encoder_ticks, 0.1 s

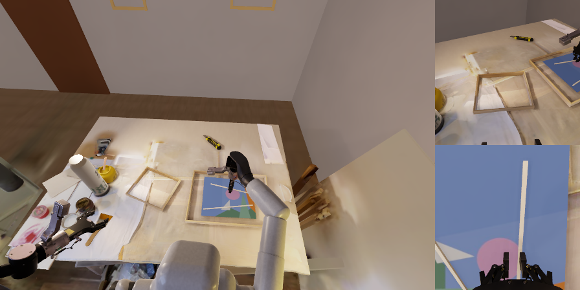R joints 102 12 -123 -48 42 39 72, 555 -134 34, -1 1 -100, 98 -20 -1, 16. L joints 79 42 -111 -122 -66 51 -58, 256 435 265, 77 -30 -57, -37 -93 -1, 71. Camera -44 -60 1093, 66 2 -75, 5 -100 2
3211,2188,649,1500,2528,2495,2868,16,2952,2523,791,655,1302,2632,1388,71

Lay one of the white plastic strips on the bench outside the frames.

3201,2166,640,1552,2527,2472,2883,17,2952,2523,791,655,1302,2632,1388,71
